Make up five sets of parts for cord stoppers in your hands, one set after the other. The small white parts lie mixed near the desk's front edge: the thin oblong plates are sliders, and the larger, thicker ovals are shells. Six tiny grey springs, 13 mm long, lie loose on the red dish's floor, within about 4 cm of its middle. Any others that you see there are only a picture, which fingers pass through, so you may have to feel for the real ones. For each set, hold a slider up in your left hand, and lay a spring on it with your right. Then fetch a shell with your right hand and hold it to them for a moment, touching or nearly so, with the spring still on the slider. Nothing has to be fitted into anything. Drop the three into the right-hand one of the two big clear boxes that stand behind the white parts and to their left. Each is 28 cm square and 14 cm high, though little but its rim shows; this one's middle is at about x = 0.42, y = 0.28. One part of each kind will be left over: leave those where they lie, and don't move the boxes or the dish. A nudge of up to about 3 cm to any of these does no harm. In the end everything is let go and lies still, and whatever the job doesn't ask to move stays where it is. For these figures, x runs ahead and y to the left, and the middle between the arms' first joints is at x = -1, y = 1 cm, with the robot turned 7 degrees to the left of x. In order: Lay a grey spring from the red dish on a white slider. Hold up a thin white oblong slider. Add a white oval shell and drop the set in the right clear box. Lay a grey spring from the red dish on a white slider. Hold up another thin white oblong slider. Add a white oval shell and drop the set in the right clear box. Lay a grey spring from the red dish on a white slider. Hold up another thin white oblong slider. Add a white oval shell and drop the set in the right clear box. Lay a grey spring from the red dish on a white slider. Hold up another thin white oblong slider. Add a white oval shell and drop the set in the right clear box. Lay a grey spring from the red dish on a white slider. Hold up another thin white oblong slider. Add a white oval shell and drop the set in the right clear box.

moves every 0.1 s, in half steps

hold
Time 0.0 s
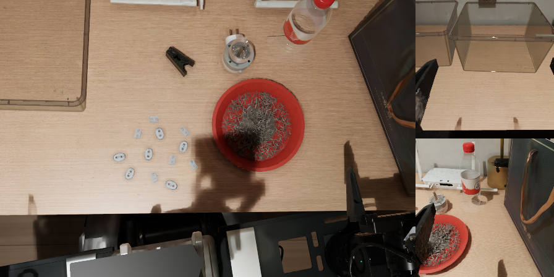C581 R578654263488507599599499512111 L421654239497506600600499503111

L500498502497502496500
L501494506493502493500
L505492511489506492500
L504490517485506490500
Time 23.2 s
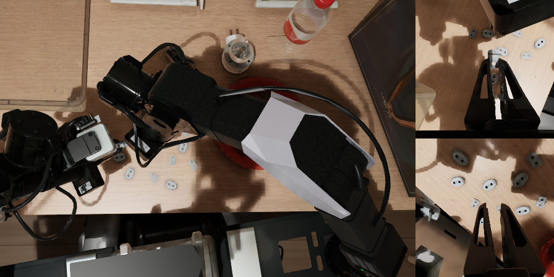C581 R490693274479597487564523574012 L478681271565570529542500409008

R485512488521470509505 L453482508502508500500
R485510488519470511500 L450482510502506500500
R485512490519470513505 L450484510500506498500
R487514490519470513500 L450484510500506498500
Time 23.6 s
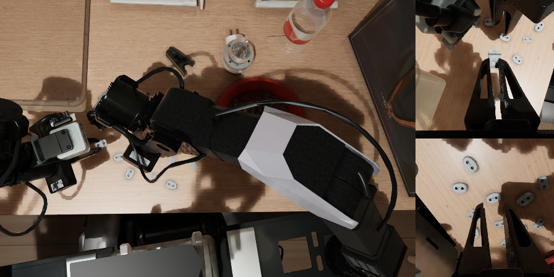C581 R486696272473596495544517588018 L470679271568570524534500406008

R489514490516470514500 L450486510500506500500
R489514490516472514500 L450486510502506500500
R489514492514472516500 L450484510502506500500
R487514490514470518500 L451484508500506500500
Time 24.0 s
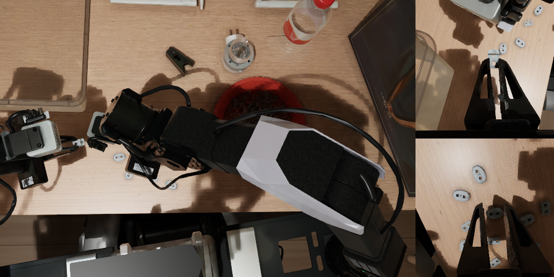C581 R483699271463593500523509597019 L462676271569569519526500403008

R489516492512472518500 L453484508500506500500
R491518493510474517500 L453484508500506500500
R491518495508474519500 L453482508498506500500
R493518495506474519500 L457484508498504500500
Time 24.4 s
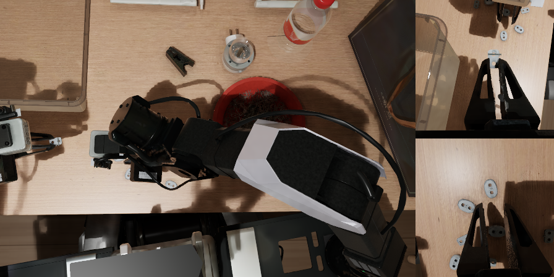C581 R480702268451587497501504600019 L454673272571569514518501402008

R498514500505486511500 L469492508
R498516500503488508500 L475492505498502502500
R494514499502484512500 L480490501498506500500
R496514501503484510500 L481488504498506500500
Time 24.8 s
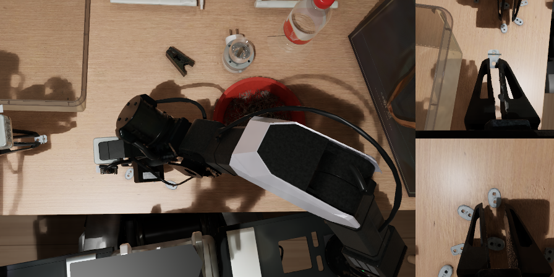C581 R478704268444583492489502599019 L450671272571570511514501401008

R502512502501490506500 L485494504
R500510502499492506500 L489492505500502500500
R498512502501492506500 L490490501500506498500
R498514502501492506500 L490488501500506500500
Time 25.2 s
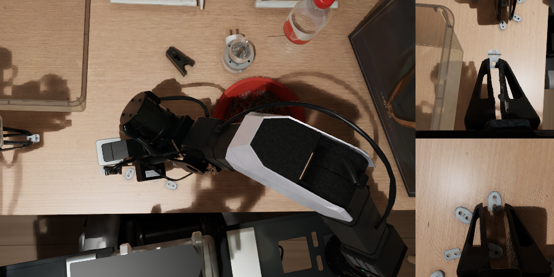C581 R477706268441580489483501598019 L448669272571570509511501401008

R498512500499494504500 L492490503498506500500
R500510502 L496492503498506500500
R500506502 L498496502
hold
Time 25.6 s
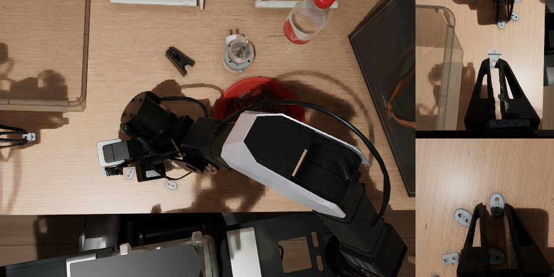C581 R477708267440579488481501598019 L447667273571570506508501400008

hold
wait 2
R497504504
R495508505
R493512505
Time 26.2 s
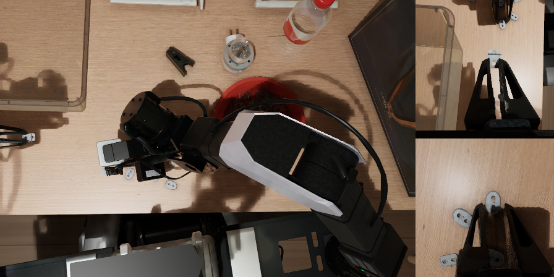C581 R477709267441579487481501598019 L447667273571570506508500400008

R491510505
R494504503502500502495
R498504502502500500495
R500502500500500498492
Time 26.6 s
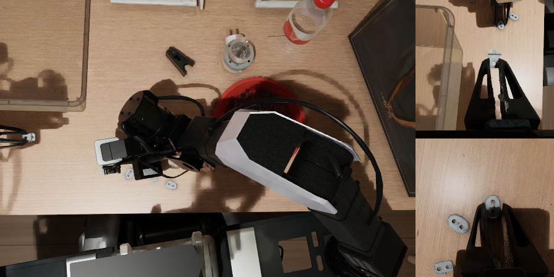C581 R475710268439579488481500598015 L447667273571570506508500400008

R500500500500500500493
R500502500500500500494
R500502500500500498495
R500502500500500498495
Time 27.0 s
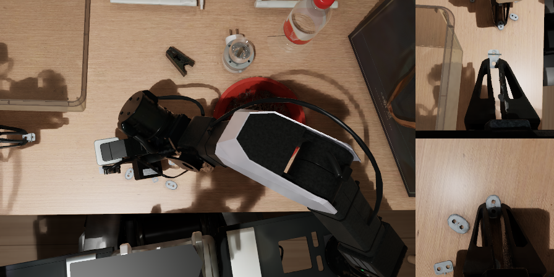C581 R475710268440579488481500598013 L447667273571570506508500400008

R502490500500500500506
R502476500
R500480500
R496484503
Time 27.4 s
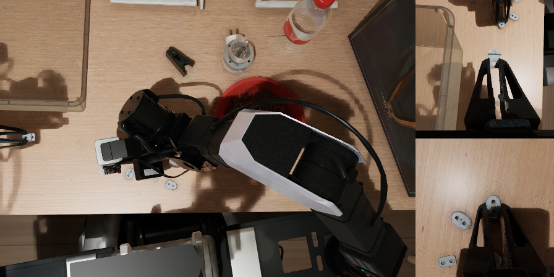C581 R476708268440579487481501598013 L447667273571570506508500400008

R497492504
R498494502
R498494502
R498494502
R498494502
R498496502
hold
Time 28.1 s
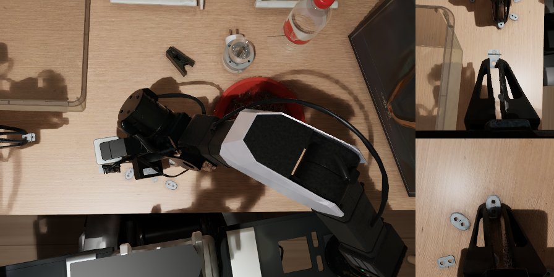C581 R475707268440579488481500598013 L447667273571570506508500400008

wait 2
R500488500 L499500504
R500478500 L499498508
R498452502499502504500 L498500518
R496436503499504508500 L499500526
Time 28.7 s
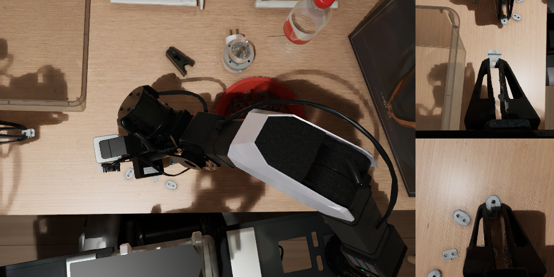C581 R476704269440579488481501598013 L447667274571570506508501400008

R489424507498506512500 L498502530
R485422508498508514500 L500504530
R485426506498508512500 L500506528
R479428509498506512500 L500506532
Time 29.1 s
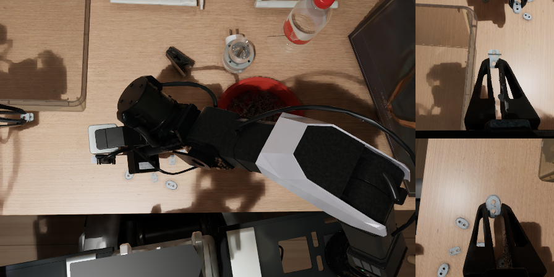C581 R474688271433574492488500599013 L446667281571570507508501400008

R472428516500506512500 L499506536
R469432518500508512500 L499506536
R468436526498508514500 L499508534
R465442536498506514500 L501508534
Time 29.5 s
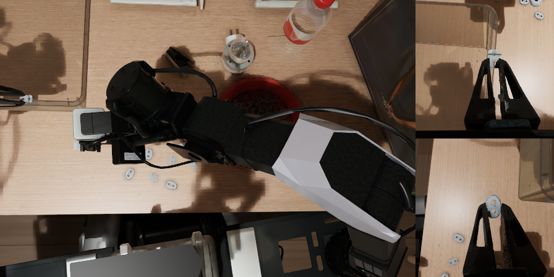C581 R468675275427568495492500600013 L445667288571570507508502400008

R466448540500506512500 L501508534
R467458550501508510500 L501508534
R468466556499508510500 L501510536
R470472559498508512500 L501510534
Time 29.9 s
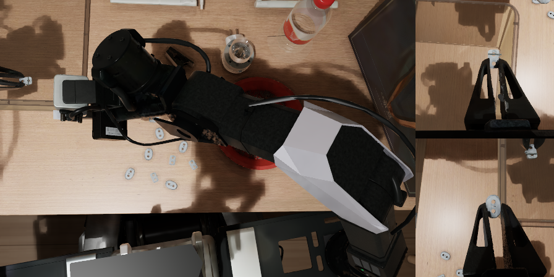C581 R461666284421562499498499600013 L445667295571570507508502400008

R471480565498508512500 L502512533
R473488567499508510500 L502512531
R475492565499508508500 L503510527
R485498540499506506500 L504508517
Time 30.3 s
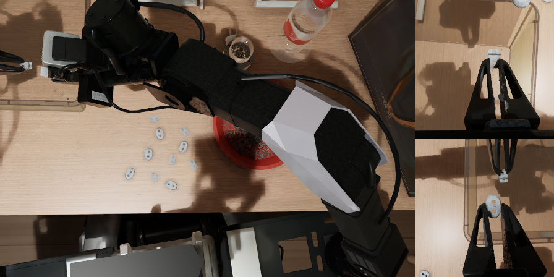C581 R457662296418557503503499600013 L444669300571570507508502400008

R486514528499504506500 L504508513
R489526523 L505506511
R489534523498502502500 L505506511
R491530521 L503506508
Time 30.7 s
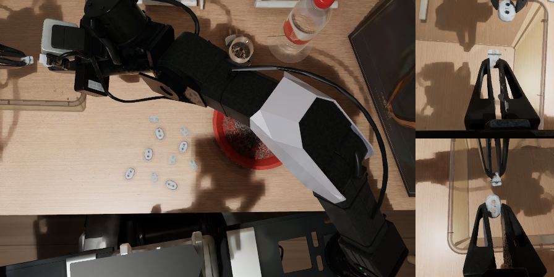C581 R455666301417555505505499600013 L444669303571570507508501400008

R492520517499502504500 L503506506
R494512511 L503504504
R499514506 L504504503
R500520500 L504504501
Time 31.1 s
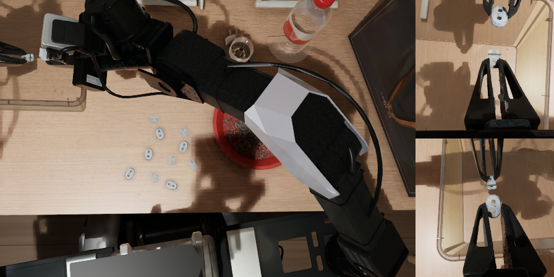C581 R454667303415553506506498600013 L444670304571570507508501400008

R500526500 L504504501
R500528500 L504504503
R500524500 L504504503
R500516500 L504502501
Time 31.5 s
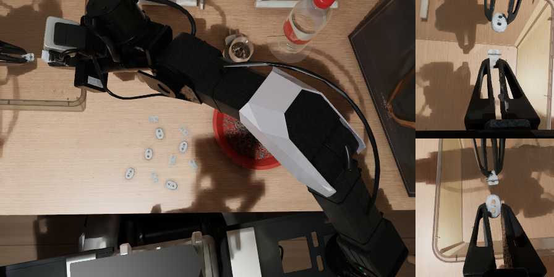C581 R454670303415553506506499600013 L444671304571570507508501400008

R500510498 L504502501
R500506498 L504500499
R500506500 L504500499
R500506500
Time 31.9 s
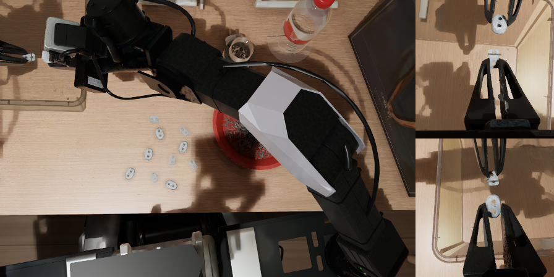C581 R454670303415553506506499600013 L445671304571570506508501400008

R500506500
R500504500
hold
hold
R496502501
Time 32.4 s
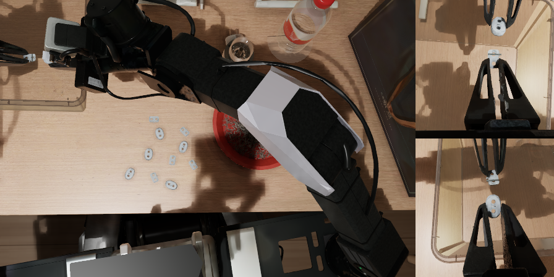C581 R453671303416553505506499600013 L445671304571570506508501400008

R490504503
R485506504
R485504504
R485504504
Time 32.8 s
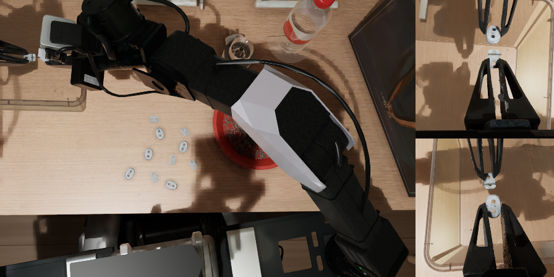C581 R452672304415553505506499600013 L445671304571570506508501400008

R492500503
R496500501
hold
hold
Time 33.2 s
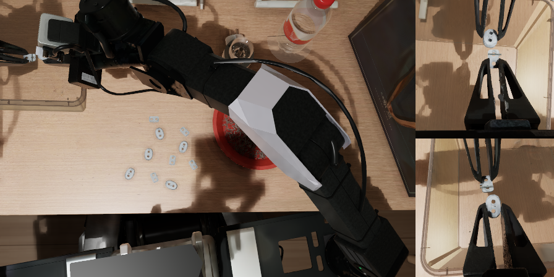C581 R451672305415553506506499600013 L445671304571570506508501400008

R497496496
R495496493
R495496493
R497496496
hold
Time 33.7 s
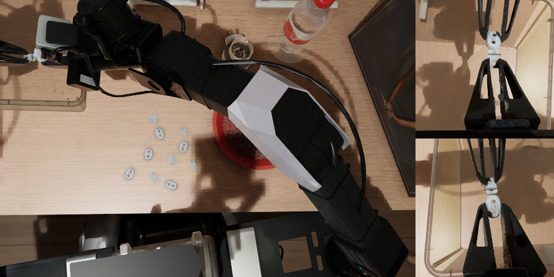C581 R450672304415553505506500600013 L445671304571570506508501400008

R500496500
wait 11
R500500500500500500514 L500500500500500500514
R498500500500500500511 L500500500500500500514
R498500500500500500506 L500500500500500500509
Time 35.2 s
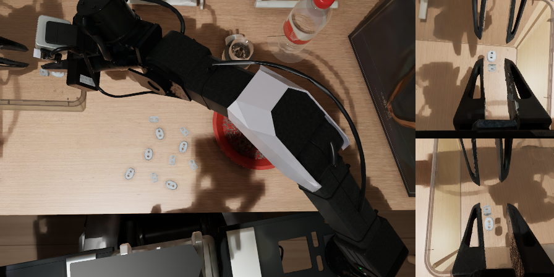C581 R450672304416553505506500600023 L445671304571570506508501400020

hold
hold
hold
hold
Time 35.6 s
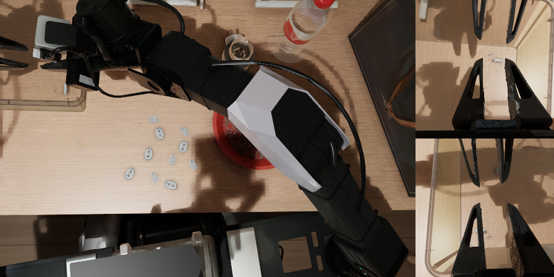C581 R450672304415553505506500600023 L445671304571570506508501400021

hold
hold
hold
hold
R512494500499502494500 L497498492500506500500
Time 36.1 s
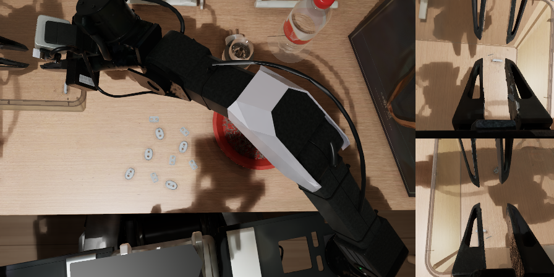C581 R451672304416554505506500600023 L445671304571570506507500400021

R523488497498502486500 L494494483500510502500
R543478496499502480500 L493486465499514504500
R559468496501502478500 L492482453501518504500
R570476491501502480500 L507480446501516504500
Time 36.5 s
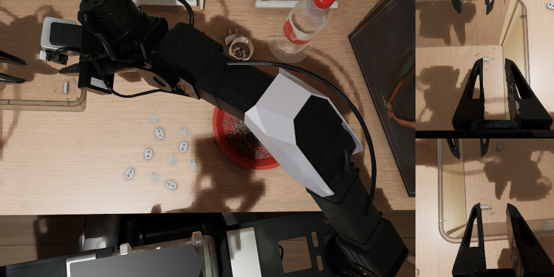C581 R459670301425566505507501600023 L445669296570571498497500400021

R574486490500502482500 L521478446501514504500
R580498488499504480500 L532478444501516504500
R551502493498502488500 L525482465504510503500
R548504490497502490500 L534488472504510503500
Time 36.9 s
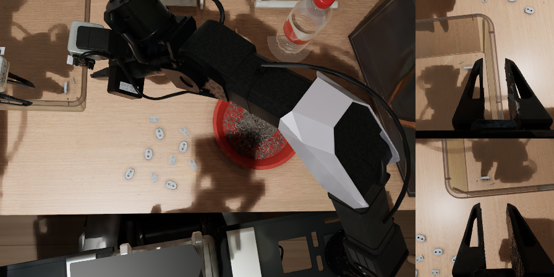C581 R470668300432573506509501600023 L449667288569572492490499401021

R562510486498502486500 L546492470504514503500
R579516482499502480500 L559492463502516502500
R550504490500502488500 L542492475502512502500
R548508490498502488500 L543498479502512502500
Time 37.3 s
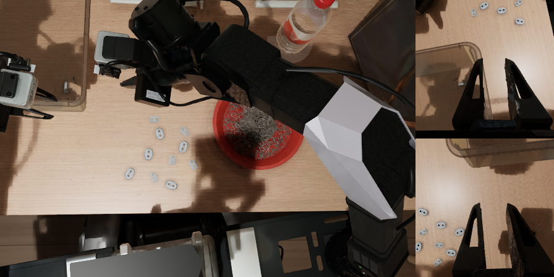C581 R482670297440580506511501599023 L457666283567574488482500402021

R560516488498502486500 L553504481502514502500
R577522484496502481500 L566508476502518502500
R550510488500502488500 L545504482502512502500
R548512488500502488500 L544512486502512502500
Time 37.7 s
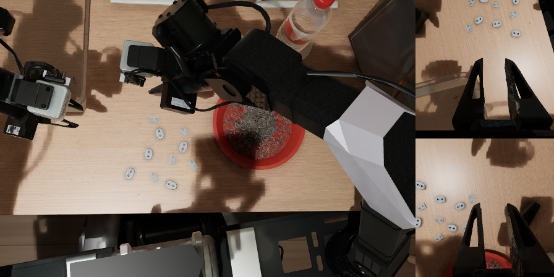C581 R493674295448585506512501599023 L467667280564575484475501403021

R560518486498502486500 L552520487502514502500
R573524481496502481500 L562526486499516504500
R577526482497502479500 L564534486499518504500
R575526480496502481500 L566538493499518504500
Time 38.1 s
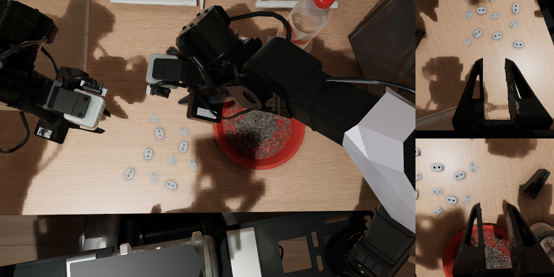C581 R506678291459591505514501599023 L477671279561576479466501406021

R575526480496502481500 L563540496499516504500
R573528479496502481505 L561546500499516504500
R573530479496502481505 L556550501499516504500
R573532479497504479500 L556554503499516504500
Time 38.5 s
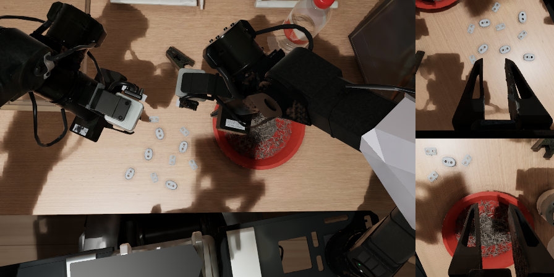C581 R520684288471596504515500599027 L487678279558578474458501409021

R571534481497504479500 L552556503499516504500
R569536481496502481500 L550560503499518504500
R571536481496502481500 L548562502501518504500
R567540481496502481500 L544564502499516506500
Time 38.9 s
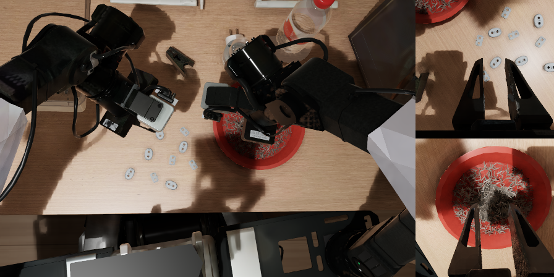C581 R533690284485599502517500599027 L497687281554579470449502414021

R563544482496504481500 L540568501499516506500
R559546482494504483500 L536568503499514504500
R540530487495502489500 L522550499497510504500
R530532490497500492500 L514544498497508504500
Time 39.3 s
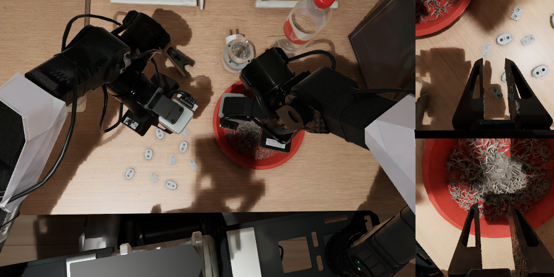C581 R542697282494600501519500598027 L502697281550580466442501418021

R525534493499500492500 L510542499499506504500
R525536491497500492500 L510538501502506502500
R521530493497500494500 L508534499500506502500
R517524494497500494500 L506528501
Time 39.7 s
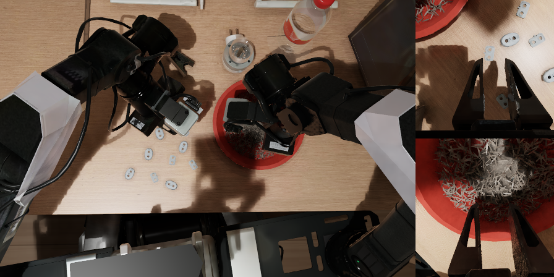C581 R546703281499600500519500598027 L504702282548580465440501420021

R513518494 L504520501
R507516495 L502516500
R506516497 L502514500
R506518497 L502516500
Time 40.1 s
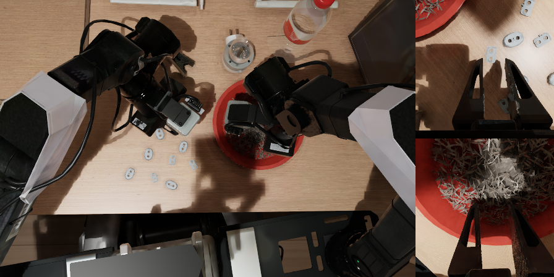C581 R547705281500600500519500598027 L505705282548580464439501420021

R506520497 L500516500
R504518497 L500516500
R504512497 L498512500
R504506499 L498506500
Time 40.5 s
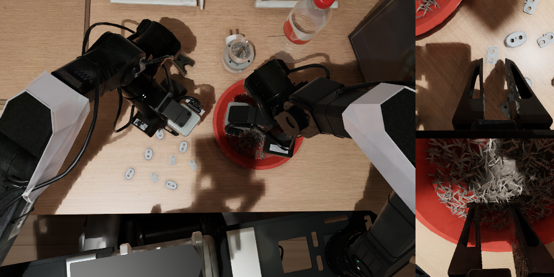C581 R548708280500600499519501598027 L505707282548580464439500420021

R502502498
hold
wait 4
R503502504
R507500509
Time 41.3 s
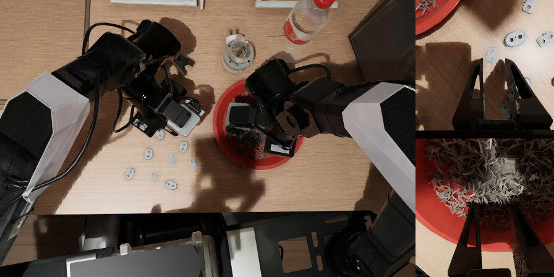C581 R548708280500600499518501598027 L505707282547581464439500421021

R505504507
R502510502
R498512502
R500514500
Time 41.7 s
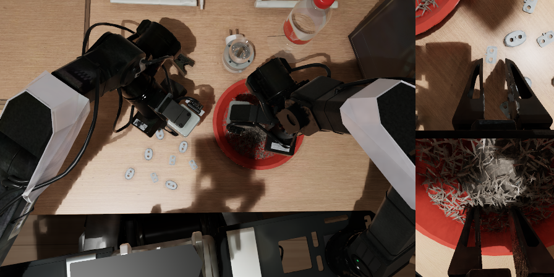C581 R549709281500600499519501598027 L505707282547581464439500421021

R500514500
R500500500
hold
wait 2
L502506498502502500500
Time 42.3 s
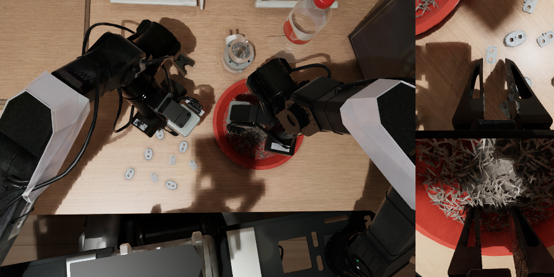C581 R549709281500600500519500598027 L505707282547581464439501421021

L504514497
L507516493
L507516491
R500502500500500500495 L505510493498500502495
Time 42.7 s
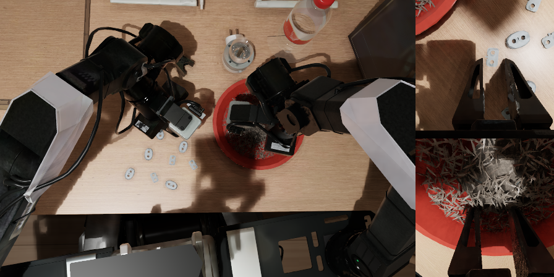C581 R549710281500600499519501598027 L505710281547581465438502421021

R500500500500500500495 L503506496498500502495
R500500500500500500491 L503504496500500500491
R500500498500500500491 L503504496500500500492
R500500498500500500491 L502504498500500502493
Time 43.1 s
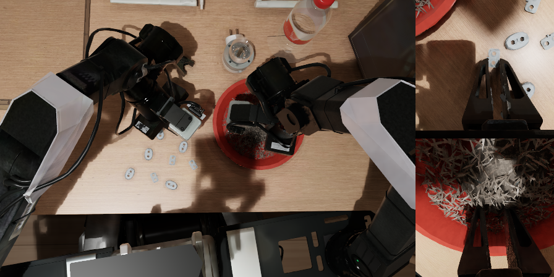C581 R549709281500600499519501598017 L505710281547581465438501421010

R500500498500500500492 L502504498500500502495
R500500500500500500493 L502504498500500500495
R500500500500500500494 L500504498500500500495
R500500500500500500495 L500504498500500500495
